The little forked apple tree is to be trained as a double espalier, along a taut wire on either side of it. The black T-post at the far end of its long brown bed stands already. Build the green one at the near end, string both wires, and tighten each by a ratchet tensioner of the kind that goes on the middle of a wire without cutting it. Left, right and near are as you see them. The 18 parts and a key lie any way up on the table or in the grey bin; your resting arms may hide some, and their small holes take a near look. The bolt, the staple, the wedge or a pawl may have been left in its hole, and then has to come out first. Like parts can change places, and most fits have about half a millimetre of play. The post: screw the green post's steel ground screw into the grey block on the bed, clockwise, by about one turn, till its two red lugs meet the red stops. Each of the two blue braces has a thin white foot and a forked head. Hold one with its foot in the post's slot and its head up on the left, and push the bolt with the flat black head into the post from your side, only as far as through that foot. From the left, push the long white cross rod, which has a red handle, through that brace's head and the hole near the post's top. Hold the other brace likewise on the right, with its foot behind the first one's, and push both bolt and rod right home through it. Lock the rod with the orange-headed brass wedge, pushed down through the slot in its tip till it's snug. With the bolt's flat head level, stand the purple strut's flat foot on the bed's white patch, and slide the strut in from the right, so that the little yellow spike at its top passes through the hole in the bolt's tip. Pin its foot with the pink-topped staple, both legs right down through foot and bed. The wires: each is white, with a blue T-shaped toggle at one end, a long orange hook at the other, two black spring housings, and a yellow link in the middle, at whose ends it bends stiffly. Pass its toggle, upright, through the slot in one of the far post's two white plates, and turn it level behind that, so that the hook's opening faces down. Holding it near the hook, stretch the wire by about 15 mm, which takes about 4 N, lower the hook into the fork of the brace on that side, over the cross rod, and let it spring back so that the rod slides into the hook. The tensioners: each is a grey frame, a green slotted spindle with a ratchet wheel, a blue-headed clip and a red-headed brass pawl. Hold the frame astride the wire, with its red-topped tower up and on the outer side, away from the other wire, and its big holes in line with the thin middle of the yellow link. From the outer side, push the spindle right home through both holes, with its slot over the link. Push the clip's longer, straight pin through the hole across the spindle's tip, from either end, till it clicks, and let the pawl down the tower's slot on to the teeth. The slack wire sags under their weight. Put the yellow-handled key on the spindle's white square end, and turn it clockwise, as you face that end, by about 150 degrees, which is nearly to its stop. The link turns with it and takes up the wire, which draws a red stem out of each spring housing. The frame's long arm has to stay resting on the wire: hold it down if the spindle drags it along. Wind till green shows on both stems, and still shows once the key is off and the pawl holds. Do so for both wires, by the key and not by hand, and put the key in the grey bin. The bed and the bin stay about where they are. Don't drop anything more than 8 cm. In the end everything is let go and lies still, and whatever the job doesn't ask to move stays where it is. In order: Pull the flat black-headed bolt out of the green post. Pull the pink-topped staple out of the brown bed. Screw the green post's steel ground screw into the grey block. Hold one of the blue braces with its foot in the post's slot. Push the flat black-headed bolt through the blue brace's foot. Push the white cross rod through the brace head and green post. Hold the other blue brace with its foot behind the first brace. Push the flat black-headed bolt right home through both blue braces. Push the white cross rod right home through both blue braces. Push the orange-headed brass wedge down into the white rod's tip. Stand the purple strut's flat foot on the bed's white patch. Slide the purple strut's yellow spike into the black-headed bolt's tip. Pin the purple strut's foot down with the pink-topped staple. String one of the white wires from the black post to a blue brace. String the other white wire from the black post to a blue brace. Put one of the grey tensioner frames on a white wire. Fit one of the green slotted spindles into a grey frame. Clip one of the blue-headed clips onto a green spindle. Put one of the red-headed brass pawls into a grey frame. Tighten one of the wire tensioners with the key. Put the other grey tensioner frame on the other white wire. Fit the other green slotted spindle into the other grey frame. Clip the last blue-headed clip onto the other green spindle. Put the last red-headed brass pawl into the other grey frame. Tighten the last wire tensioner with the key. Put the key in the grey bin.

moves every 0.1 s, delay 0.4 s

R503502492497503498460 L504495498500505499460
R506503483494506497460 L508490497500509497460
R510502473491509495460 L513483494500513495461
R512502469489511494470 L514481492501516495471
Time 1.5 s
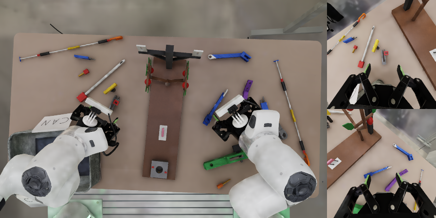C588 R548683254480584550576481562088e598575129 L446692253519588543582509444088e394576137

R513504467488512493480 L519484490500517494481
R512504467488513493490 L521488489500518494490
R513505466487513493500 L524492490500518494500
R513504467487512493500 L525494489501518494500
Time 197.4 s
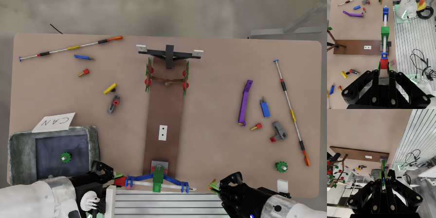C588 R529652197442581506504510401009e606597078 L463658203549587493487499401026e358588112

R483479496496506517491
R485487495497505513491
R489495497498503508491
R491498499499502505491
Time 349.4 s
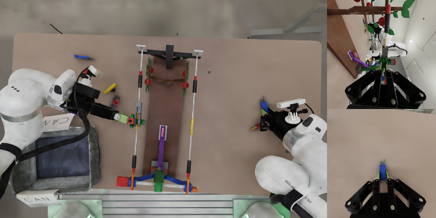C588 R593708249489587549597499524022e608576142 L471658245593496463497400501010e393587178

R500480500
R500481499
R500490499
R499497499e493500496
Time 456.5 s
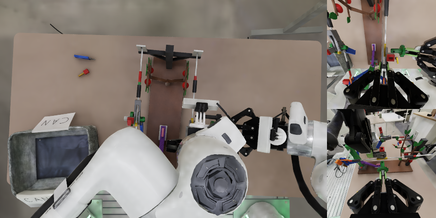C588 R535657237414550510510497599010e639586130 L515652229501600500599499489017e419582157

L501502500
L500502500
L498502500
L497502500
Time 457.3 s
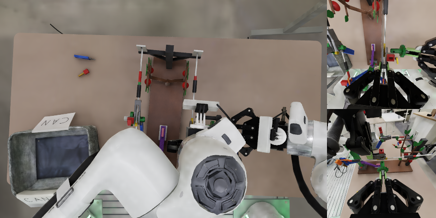C588 R535657237414550510510497599010e638586130 L515653229501600500599499490017e419582156

L501502500
L500503500
L500503500
hold
hold
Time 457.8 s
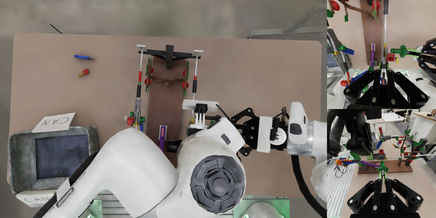C588 R535657237414550510510497599010e638586130 L515653229501600501599499490017e419582156

hold
R498502500501500501490 L500502500
R496505500 L500505500
R497505500 L500505500
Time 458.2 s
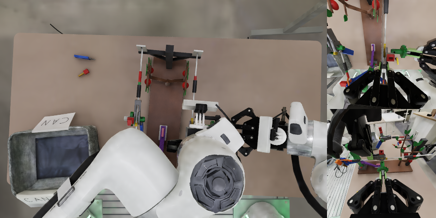C588 R535657237414550510510497599010e639586131 L515654229501600501599499490017e419582156

R497505500 L500505500499500500490
R497504500500501501490 L500505500
R497504500 L500505500
R499503500 L500506500498501500490
L500506500
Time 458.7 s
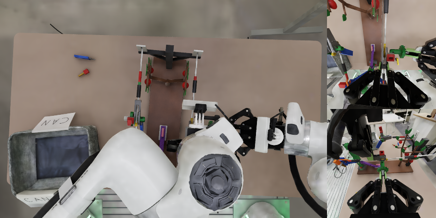C588 R534659237414549510510496599010e639586132 L515656229501600501599499490017e419582156

L500504500
hold
hold
hold
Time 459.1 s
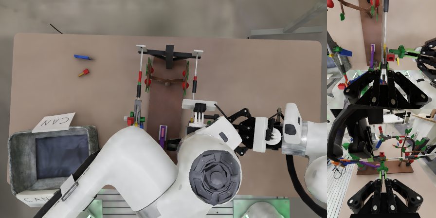C588 R533660238413549511510497599010e639586133 L515658229501600498599499489017e419582157

R498500500
R496500500499500499490
R495500501
R494500502
R494499501
R494499501
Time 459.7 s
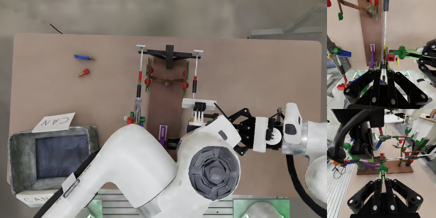C588 R533660237413549510510497599010e638585133 L515658229501600498599499489017e420582157

R496500501
R498500501
hold
hold
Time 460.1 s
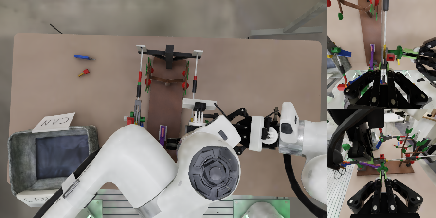C588 R531660238414549510510497599010e638585134 L515658229501600498599499489017e420582157

hold
R497500500
R495499500
R494499500
R494499500
R497499500
R498499500
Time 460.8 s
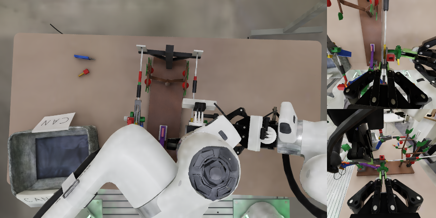C588 R530660238414549510510497599010e637585135 L515658229501600498599499489017e420582157

R498499500
R498499500
R498499500
R498499500
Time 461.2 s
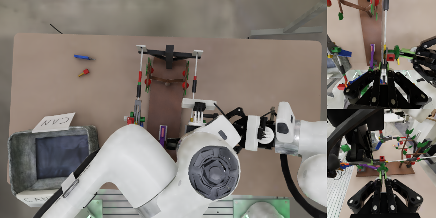C588 R529660238414550510511497599010e637584135 L515658229501600498599499489017e420582157

R498499500
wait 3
R498500500
R496500500
R494500500
R492500501
R496500501
hold
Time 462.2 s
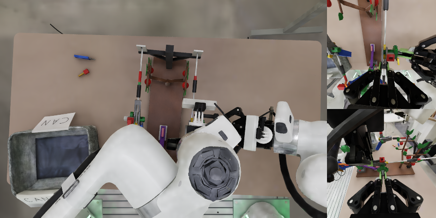C588 R528659238414549510511497599010e636584136 L515658229501600498599499489017e420582157

R502501500
R503501500
R503501500
R502500500
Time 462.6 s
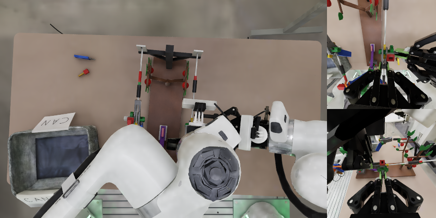C588 R525659239414550510510497599010e635584137 L515658229501600498599499489017e420582157

hold
hold
L500500500500500500514
L500500500500500500513
L500500500500500500513
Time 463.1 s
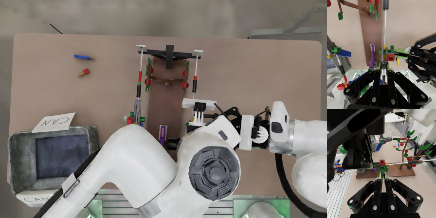C588 R526659239414549510510497599010e635584137 L515658229501600498599499489017e420582157

L498501500500500500506
L497500500
hold
hold
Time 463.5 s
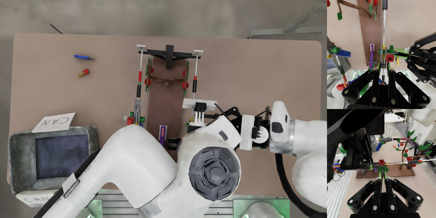C588 R526659239414549510510497599010e635584137 L516658229502600498599498489030e420582157

hold
hold
hold
hold
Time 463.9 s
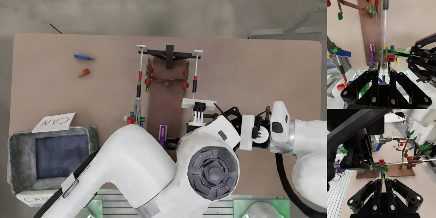C588 R526659239414549510510497599010e635584137 L515658229502600498599498489030e419582157

L500494501
L501489501
L500490500
R499500500 L499492500
R497500500 L500493500
R497500500 L500491500
R496500500 L500491500
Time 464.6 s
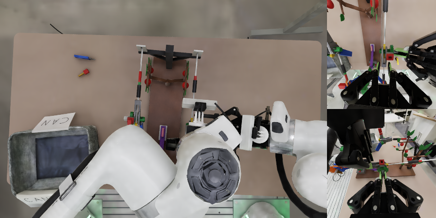C588 R526659239414549510510497599010e635584137 L515655229502600499599498489030e419582157

R496500500 L500493500
R493500501 L500496500
R491500501
R493500502
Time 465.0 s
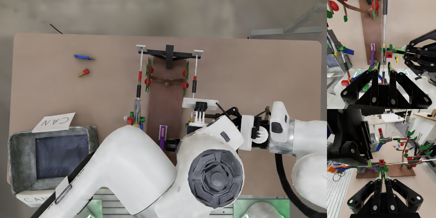C588 R525659238414549510510497599010e635584137 L515652229502600499599498489030e419582157

R497501502
hold
hold
hold
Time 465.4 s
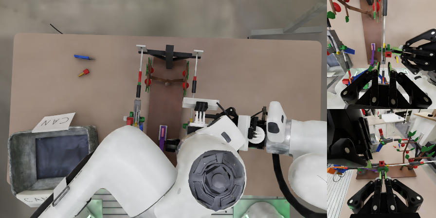C588 R523659238414550510510498599010e634584138 L515651229502600499599498489030e419582157

hold
hold
hold
hold
hold
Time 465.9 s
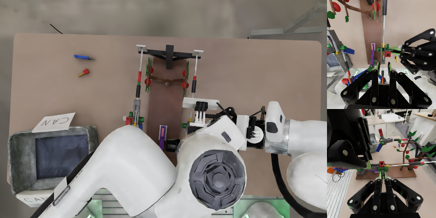C588 R523659239414549510510497599010e634583139 L515651229502600498599498489030e419582157

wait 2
L499495501500500500492
L498490502500501500492
L487484509501504498494
L477483515503508496500
L480490511502505497500
L481493509502505497500
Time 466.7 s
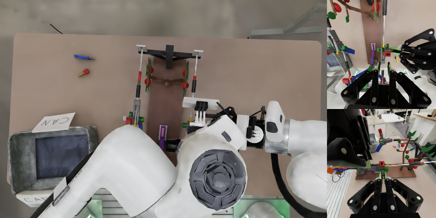C588 R523659239414549510510497599010e634583139 L515648230502600499599498487022e418581156

L481494513503508497500
L470489520504509495500
L478492510502506497500
L483497509502506497500
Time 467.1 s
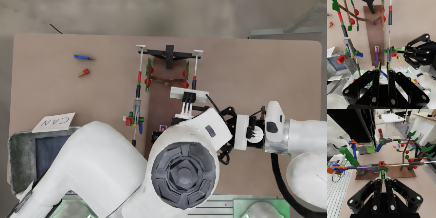C588 R523660239414549510510497599010e634583139 L508644234506600501598495479022e413580154

L480498514503508497500
L468494521504508495500
L478495511502505496500
L483498510503506497500
